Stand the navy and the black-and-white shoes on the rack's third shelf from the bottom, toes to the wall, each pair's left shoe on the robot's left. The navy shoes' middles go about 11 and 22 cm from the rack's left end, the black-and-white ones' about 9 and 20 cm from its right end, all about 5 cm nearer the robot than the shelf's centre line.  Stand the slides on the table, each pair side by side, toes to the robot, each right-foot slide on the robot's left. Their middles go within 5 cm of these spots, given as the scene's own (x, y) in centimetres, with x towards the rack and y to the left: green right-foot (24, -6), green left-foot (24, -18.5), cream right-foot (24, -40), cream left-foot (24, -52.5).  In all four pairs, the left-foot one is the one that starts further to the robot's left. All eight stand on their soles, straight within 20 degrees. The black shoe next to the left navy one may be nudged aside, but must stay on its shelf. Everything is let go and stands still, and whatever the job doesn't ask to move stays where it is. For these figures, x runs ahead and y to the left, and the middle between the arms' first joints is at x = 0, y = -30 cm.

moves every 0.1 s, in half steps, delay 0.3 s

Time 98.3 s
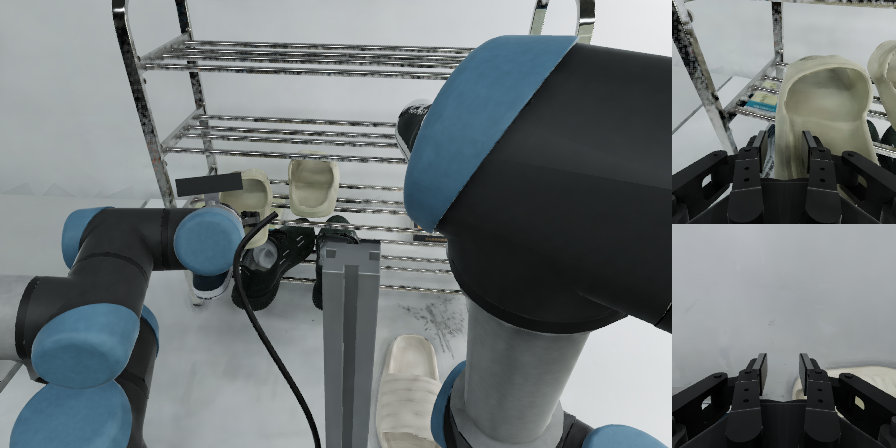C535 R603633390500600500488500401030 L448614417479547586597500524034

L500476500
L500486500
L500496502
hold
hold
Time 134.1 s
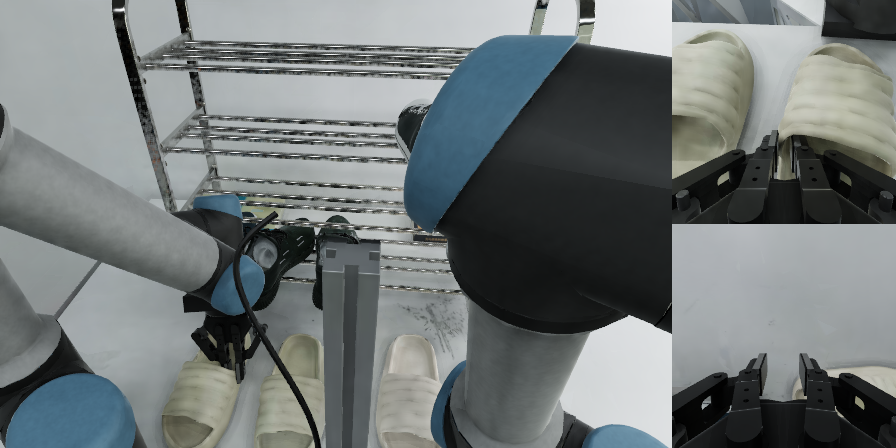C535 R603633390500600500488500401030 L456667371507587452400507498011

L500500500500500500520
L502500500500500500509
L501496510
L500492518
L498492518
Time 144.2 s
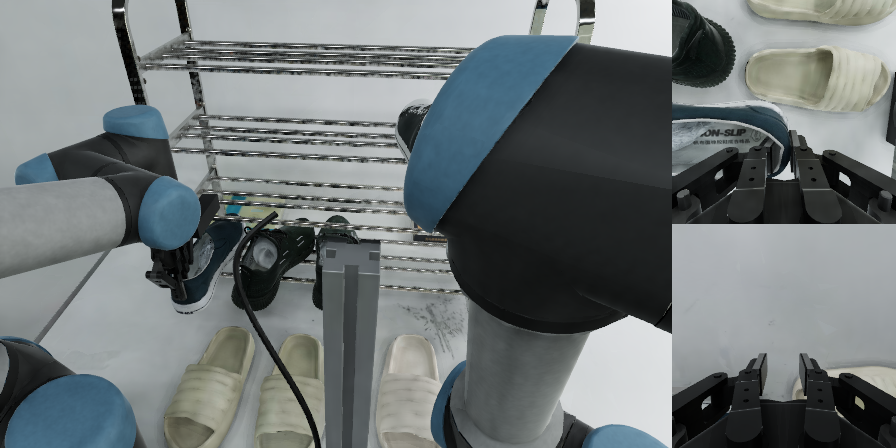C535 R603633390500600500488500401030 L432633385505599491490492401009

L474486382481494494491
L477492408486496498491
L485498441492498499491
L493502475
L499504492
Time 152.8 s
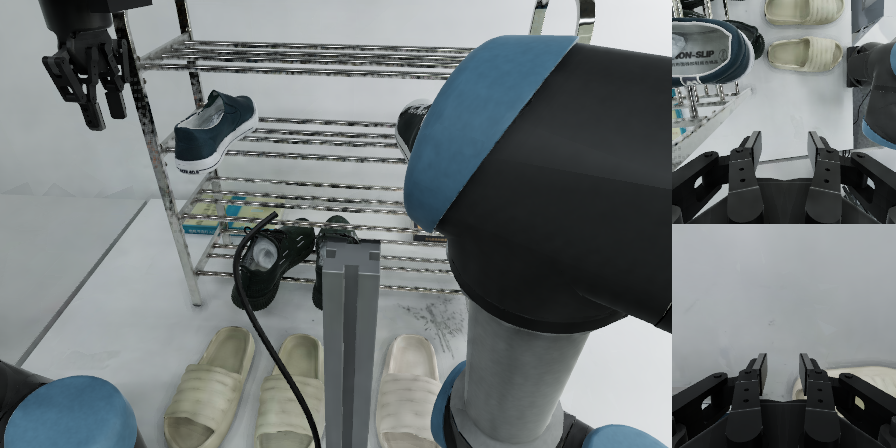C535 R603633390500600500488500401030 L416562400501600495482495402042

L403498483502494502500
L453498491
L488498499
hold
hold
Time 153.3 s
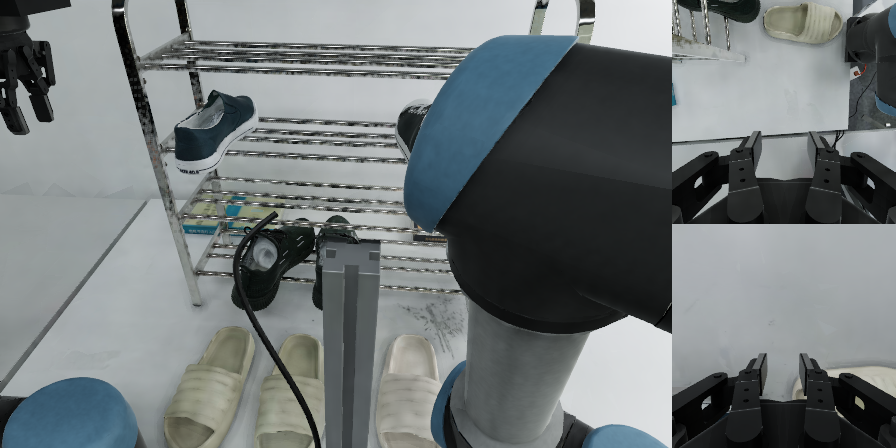C535 R603633390500600500488500401030 L393562397501600497487497401042

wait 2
R487512495499500492500
R460536486497504478500
R437554477498508464500
R441546477500508466500
R468524486502504482500
R491506495
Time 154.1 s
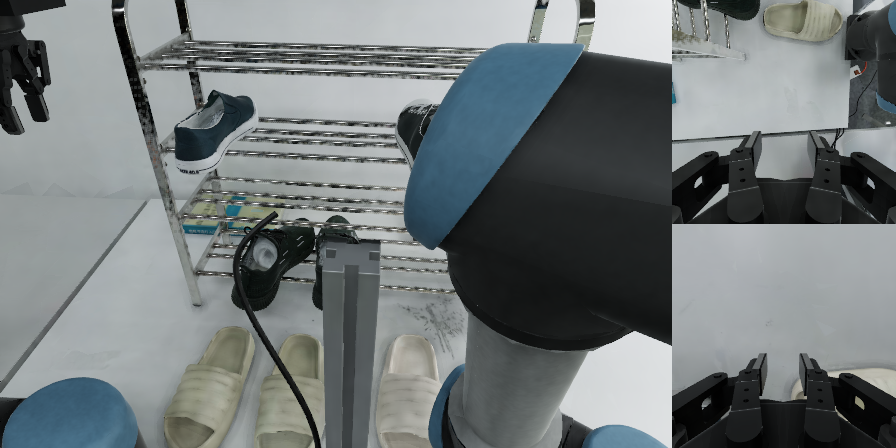C535 R598638388511599498486500401030 L393562397501600497487497401042

hold
hold
hold
R469492510515498504500
R403474531542490515500
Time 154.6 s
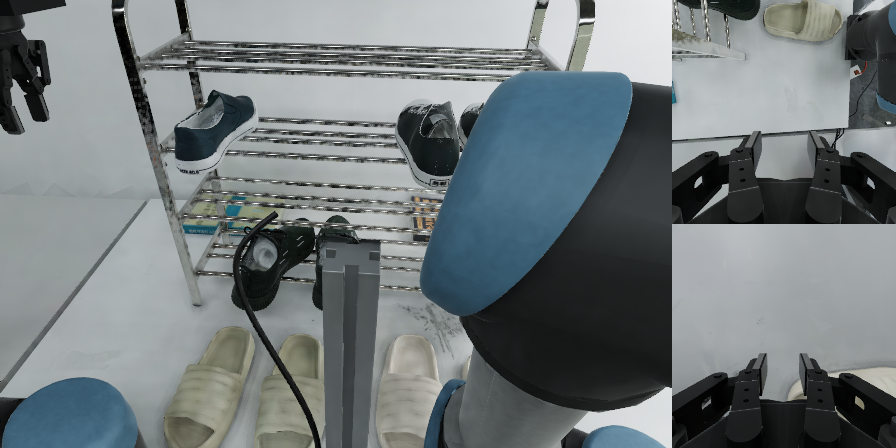C535 R594641386519598499485502401030 L393562397501600497487497401042

R340452545567482524500
R347450536561482525500
R413470516534490514500
R476492505509496505500
R500502500
hold
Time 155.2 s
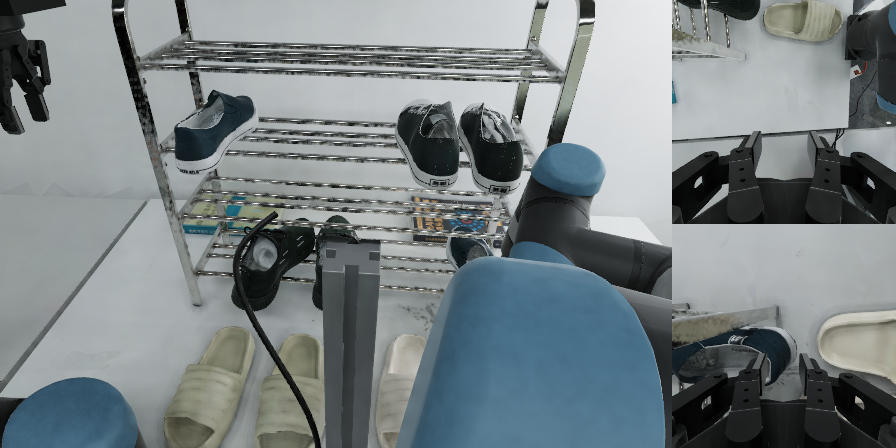C535 R569634392503594535491535407030 L393562397501600497487497401042

hold
hold
hold
R499510506500500500516
R499522510500500500516
R498530514500500500516
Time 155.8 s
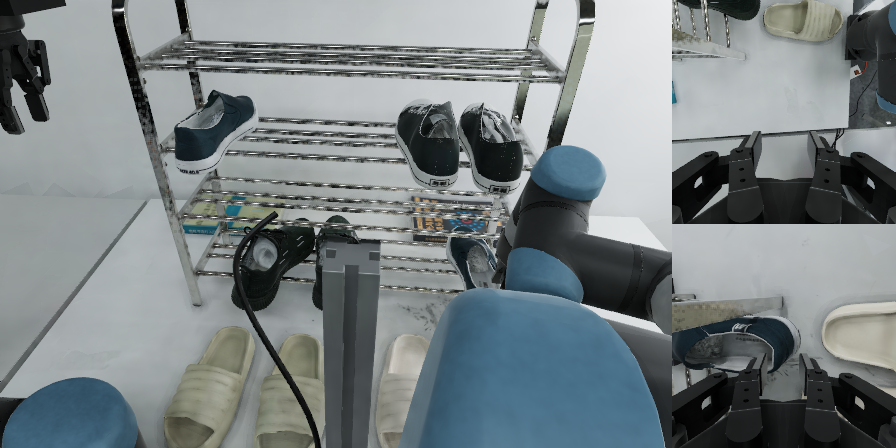C535 R569634392503594535492535407030 L393562397501600497487497401042

R499524510
R499524510
R501526510
R499532510
R499532510
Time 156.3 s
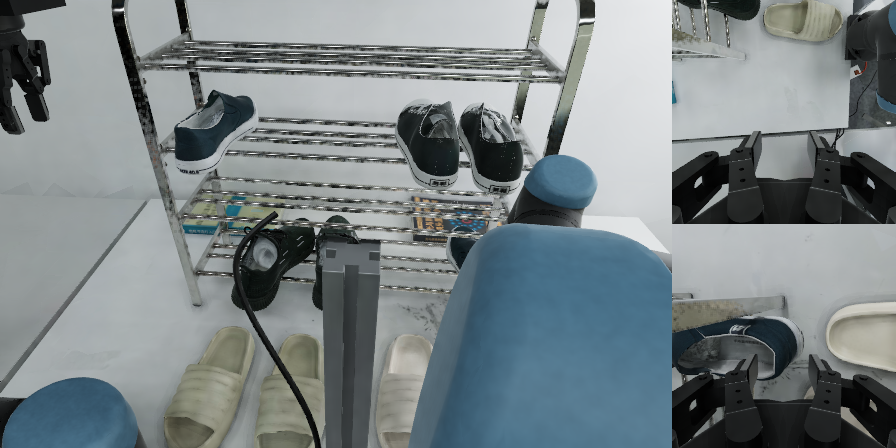C535 R569638395503594535492535407046 L393562397501600497487497401042

R499526508
R501522508
R501516506
R500514504
R498510502
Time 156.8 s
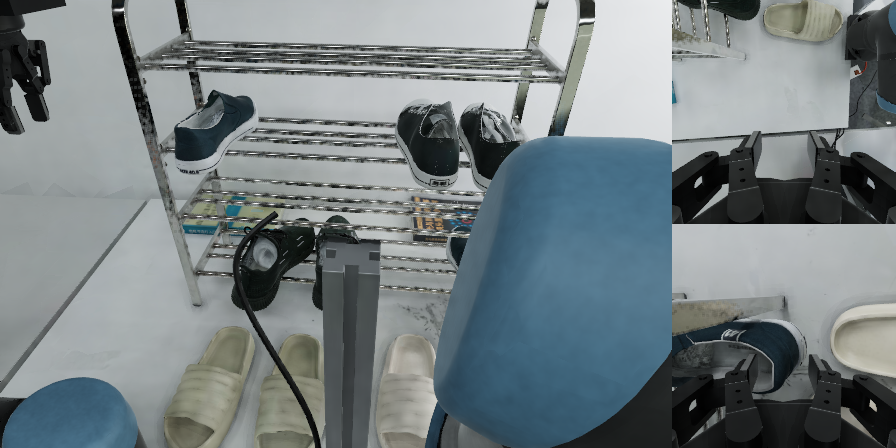C535 R569644397503594535492535407046 L393562397501600497487497401042

R497506490494500501472
R494504479490500501472
R494500468486500502472
R495498470488500499487
R495496472488500499482
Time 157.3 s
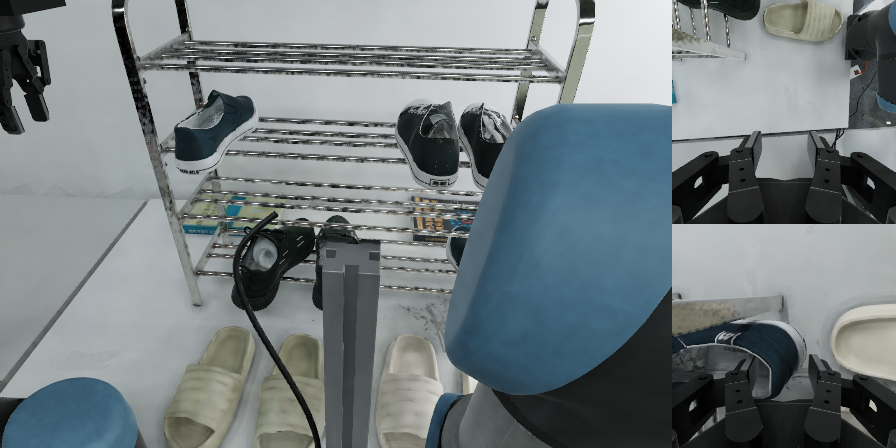C535 R569647396503595532491532406031 L393562397501600497487497401042

R495496472488500499482
R495494472486500502482
R495494472488498501489
R495492474488498501491
R495494472488500501491
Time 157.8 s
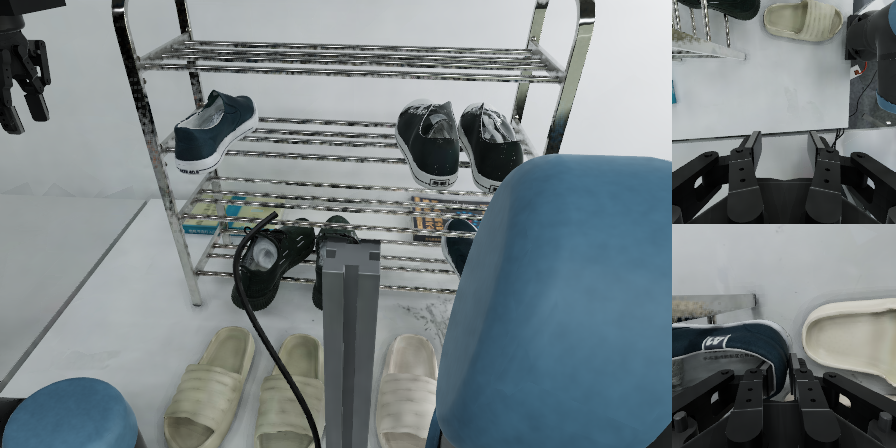C535 R568647389502598521491521403009 L393562397501600497487497401042

R495494474488500499491
R495494474488500499491
R495492474488500499491
R495492474488500501491
R498494484492500501491
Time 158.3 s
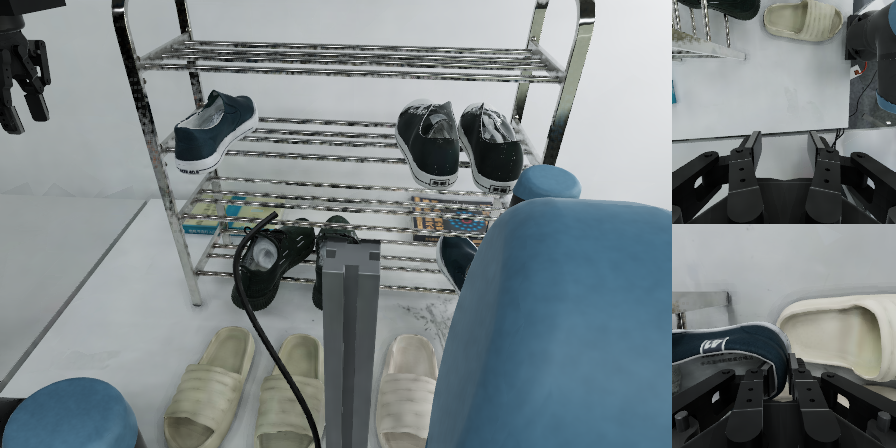C535 R566647382501599511491511401009 L393562397501600497487497401042

R498494486494500501491
R499494488494500499491
R496494484494500499492
R499488492
R500482498
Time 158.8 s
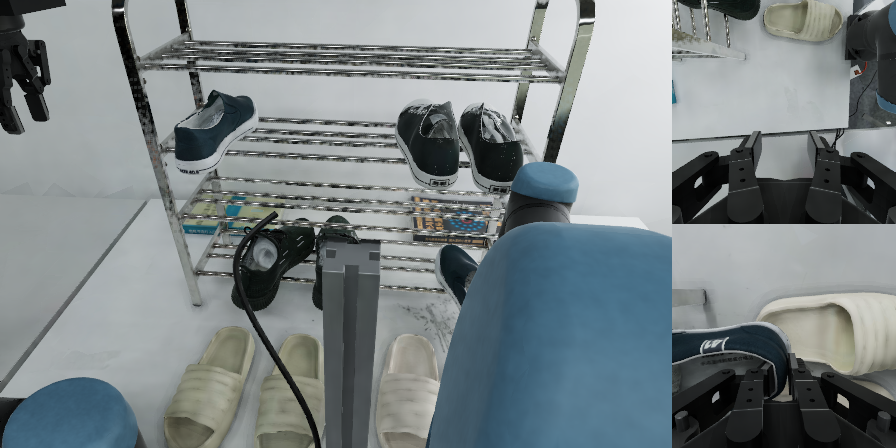C535 R565647377500600503491503400009 L393562397501600497487497401042

R502472502
R500466504
R502462504
R500464504
R502476504
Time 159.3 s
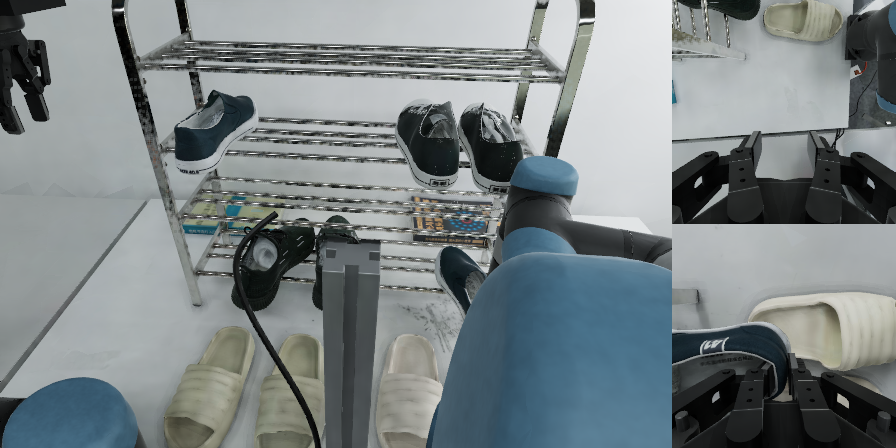C535 R565643375500600501491501400009 L393562397501600497487497401042

R500486504
R502494504
R500494504
R502496502
R500496502
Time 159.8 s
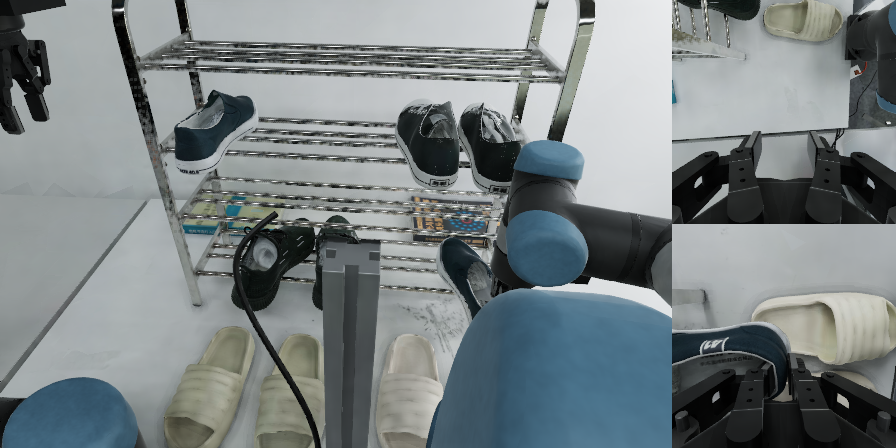C535 R565639376500600501491501400008 L393562397501600497487497401042

R502496502
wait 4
R483492494498494500492
R442468472496478498492
R398440439496458496492
R377422409495446494492
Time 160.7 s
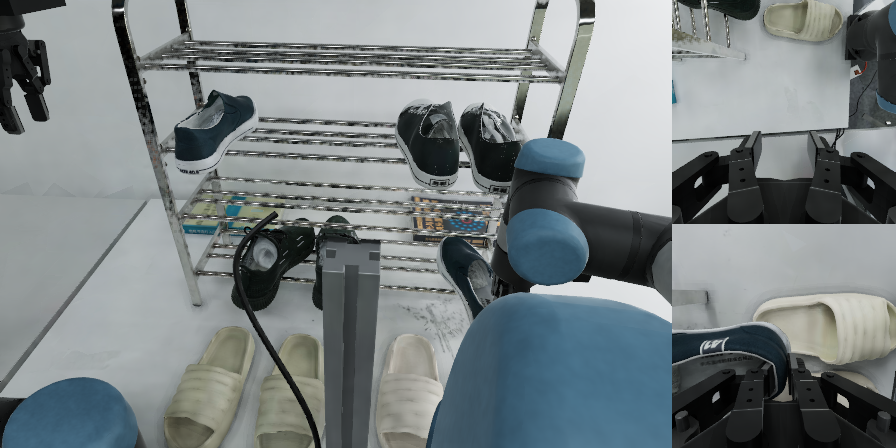C535 R565638376501600501492501400008 L393562397501600497487497401042

R390426400495448494492
R426446420498462496492
R467474457500482498492
R493492489
hold
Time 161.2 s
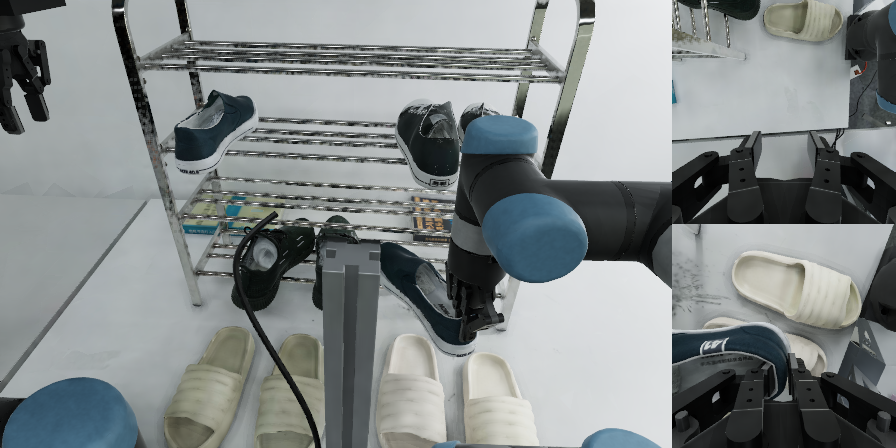C535 R542624358504600498526497404008 L393562397501600497487497401042

hold
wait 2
R494492503
R481470508500502500492
R459438515500506500492
R436408519502510502492
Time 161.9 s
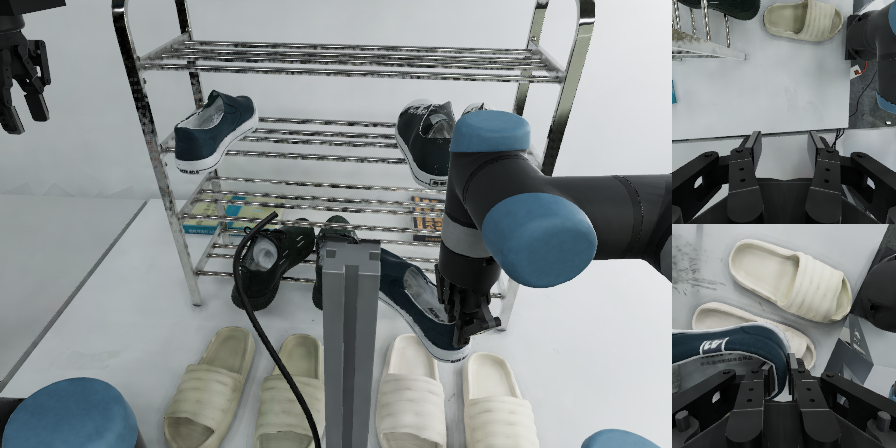C535 R541623357504600498528497404008 L393562397501600497487497401042

R413388518502512502492
R397376514504512502492
R384374505502512502492
R381378496502514502492
R384390485502514502492
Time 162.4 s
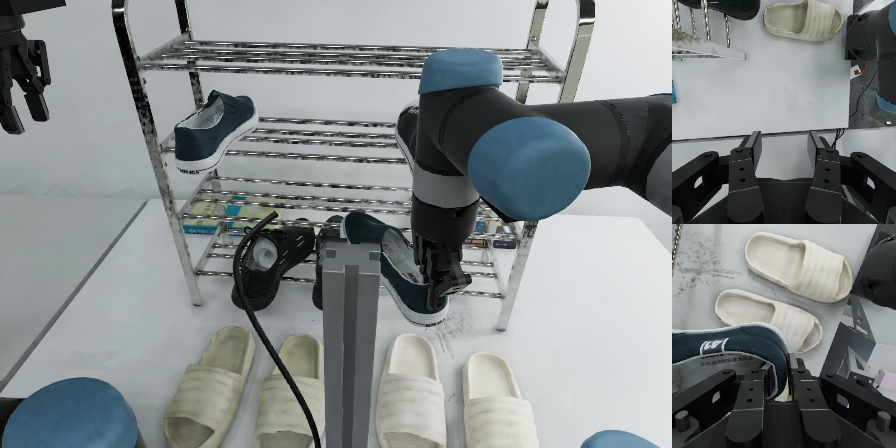C535 R527603361504600500521499402008 L393562397501600497487497401042

R397408478502512502492
R417430477500508502492
R448456484
R477482493
R494498497
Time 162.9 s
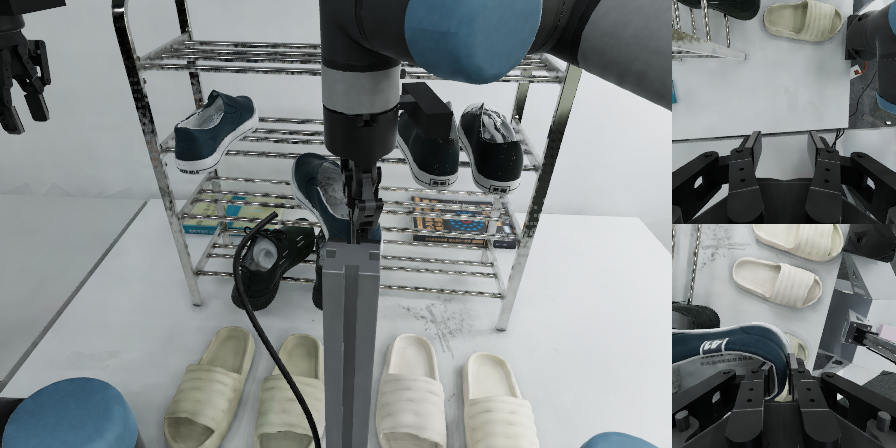C535 R502579358502600501512501401008 L393562397501600497487497401042

hold
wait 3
R493494513500504500492
R473480545500510500492
R446464591500520500492
R423458634500528500492
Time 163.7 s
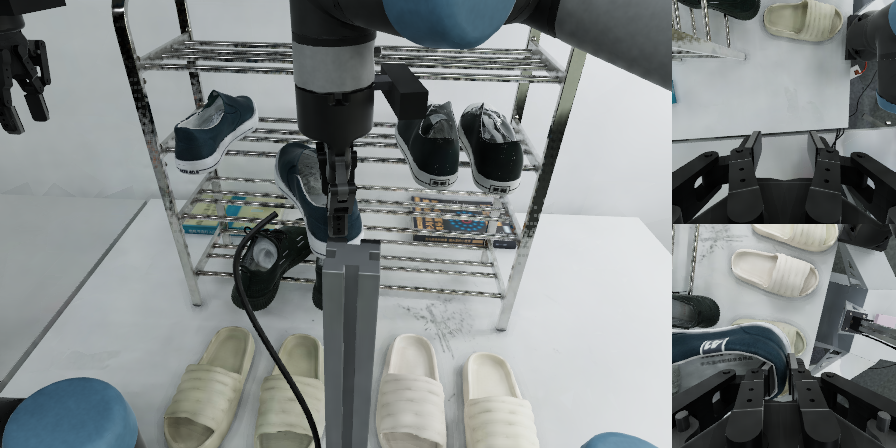C535 R499576357502600501511501401008 L393562397501600497487497401042

R410462661498536498492
R407476672498536498492
R416492663498534498492
R433504635500528500492
R458506589500520500492
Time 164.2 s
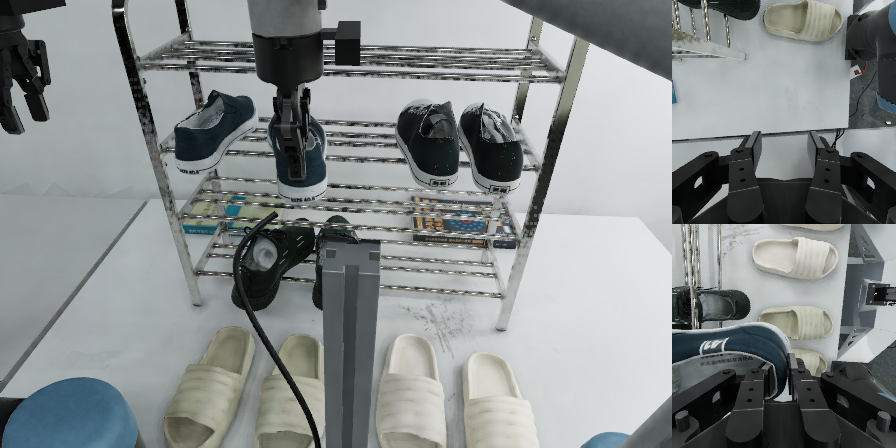C535 R482568386503600500490500401008 L393562397501600497487497401042

R483506542498510500492
R497502512
hold
hold
hold
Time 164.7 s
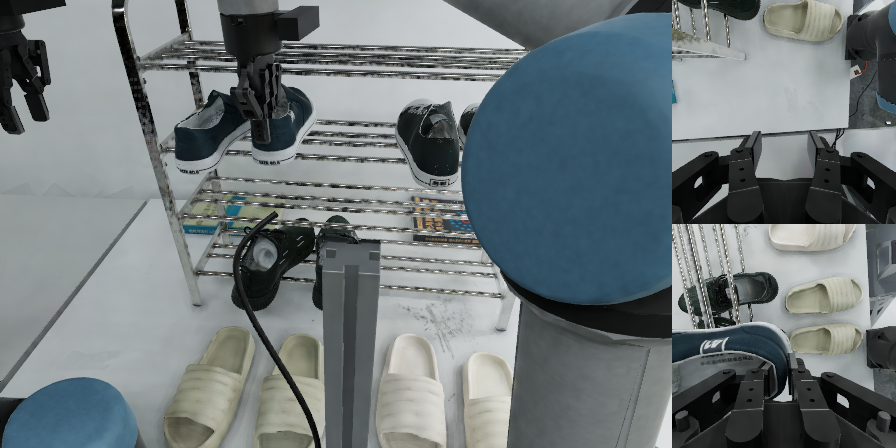C535 R473569404503600499476499403008 L393562397501600497487497401042

hold
R502510500
R502518500
R502522500
R500516500
R502512500
R502508498
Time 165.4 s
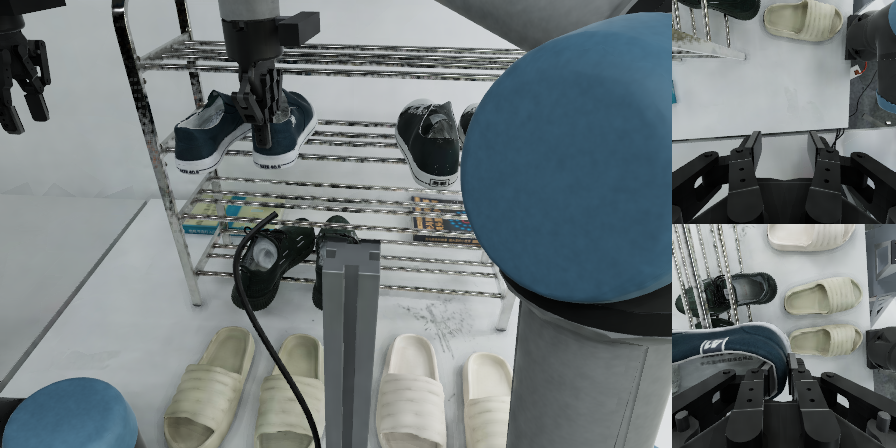C535 R473572404503600498476499403008 L393562397501600497487497401042

R502502498502500500514
hold
R502496498502498500510
R502496496
R502496496500500500508
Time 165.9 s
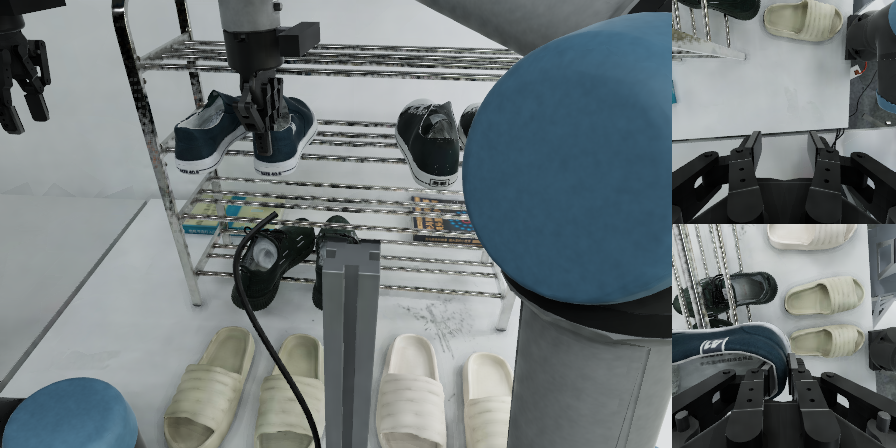C535 R473574405503600499476499403016 L393562397501600497487497401042

R500498498500500500512
R500494504504500500523
R501492508510498499513
R501482508508500499512
R500474502
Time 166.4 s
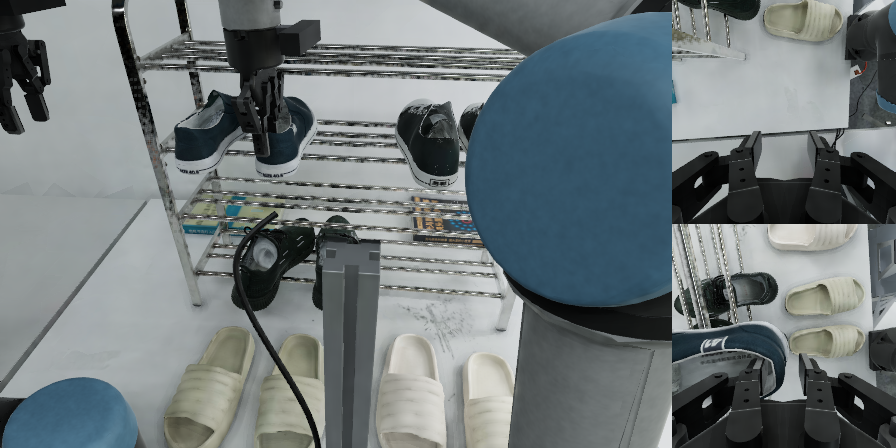C535 R473573404503600500477500403030 L393562397501600497487497401042

R500466502
R500472502
R498474504
R498472504
R500470504
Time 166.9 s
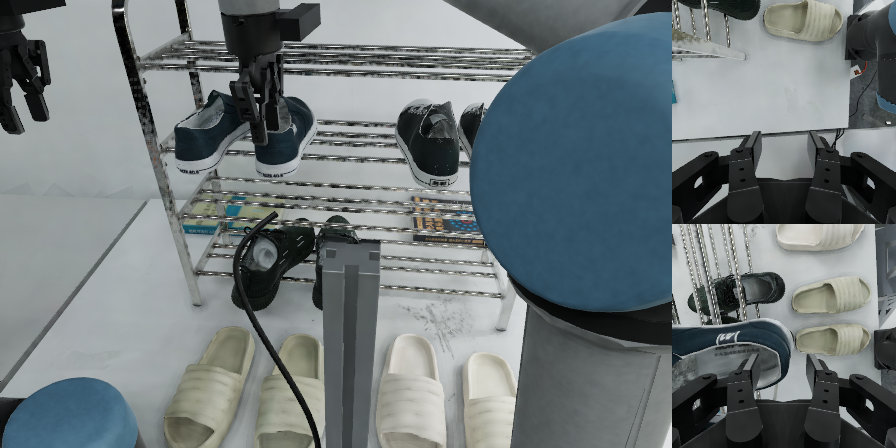C535 R473567405503600503477504403042 L393562397501600497487497401042

R500474504
R500486504
R498496504
R500504504
R500504504
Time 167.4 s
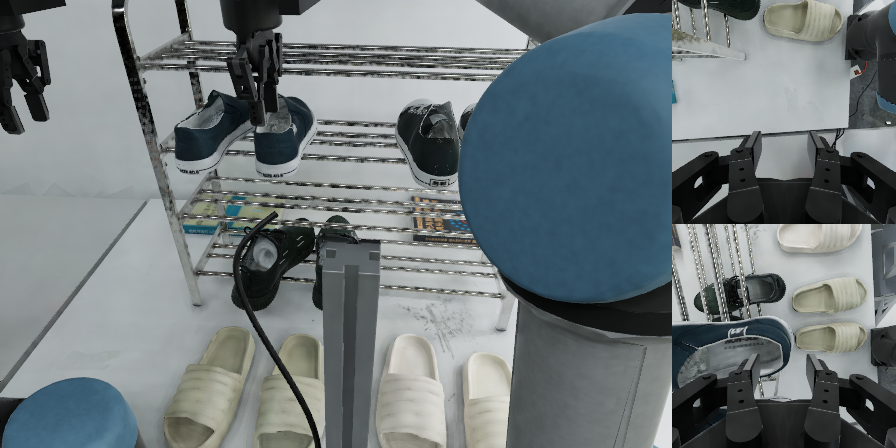C535 R473561406503600504477504403042 L393562397501600497487497401042

R500504504
hold
hold
hold
hold
hold
